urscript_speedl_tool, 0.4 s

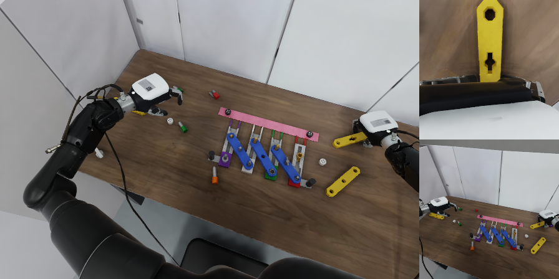R 545 793 402, 0 100 1, -28 -1 96, 33, tips -47 130 169, -43 180 166, -39 122 101, -55 121 97, -76 122 92. L -123 675 449, 36 93 1, 80 -32 52, 44, tips 30 126 178, 28 186 176, 27 120 107, 46 120 106, 67 124 106. Camera 807, 0 90 44, 100 0 0

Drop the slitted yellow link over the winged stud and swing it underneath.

speedl(in_tool([0.001, 0.002, 0.000, 0.00, 0.00, 0.00]), a=5) # right
rq_move(218) # right
set_thumb([0.002, 0.006, -0.002]) # right
set_index([0.001, -0.006, -0.001]) # right
set_middle([0.000, 0.000, 0.000]) # right
set_ring([0.000, 0.000, 0.000]) # right
set_little([0.000, 0.000, 0.000]) # right
speedl(in_tool([0.000, 0.000, 0.000, 0.00, 0.00, 0.00]), a=5) # left
rq_move(137) # left
set_thumb([0.000, 0.000, 0.000]) # left
set_index([0.000, 0.000, 0.000]) # left
set_middle([0.000, 0.000, 0.000]) # left
set_ring([0.000, 0.000, 0.000]) # left
set_little([0.000, 0.000, 0.000]) # left
